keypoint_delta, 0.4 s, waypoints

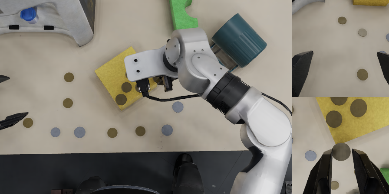R 25 771 173, -26 96 -6, -21 1 98, 24. L -276 774 130, 68 64 36, 52 -7 -85, 85. Camera 852, 0 99 16, 100 0 0

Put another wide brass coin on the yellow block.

R475503512502501506504501485 L500500500
